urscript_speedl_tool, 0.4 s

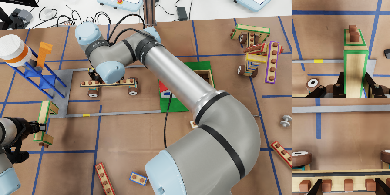R -202 748 417, 0 100 0, 100 0 3, 77. L -425 656 186, -4 94 34, -100 -3 -3, 31. Camera 828, -5 91 41, 100 5 0

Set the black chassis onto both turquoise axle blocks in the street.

speedl(in_tool([0.000, 0.000, 0.000, 0.00, 0.00, 0.00]), a=5) # right
rq_move(147) # right
speedl(in_tool([0.000, 0.000, 0.000, 0.00, 0.00, 0.00]), a=5) # left
rq_move(254) # left
